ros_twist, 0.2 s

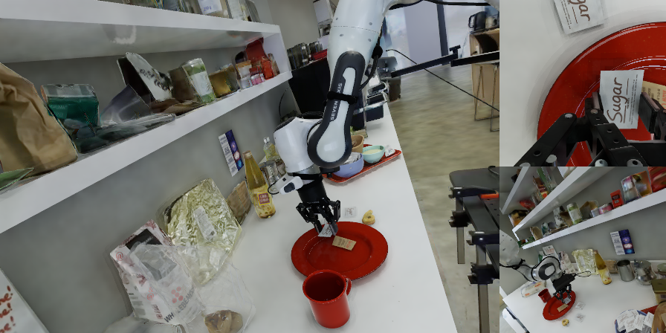R 546 17 42, -10 0 -99, -97 22 10, 38. Camera 332 716 525, 47 -83 -29, -87 -38 -31

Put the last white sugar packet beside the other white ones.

twist: {linear: {x: 0.019, y: -0.132, z: 0.003}, angular: {x: -0.03, y: -0.06, z: -0.40}}
gripper: {position: 0.024}
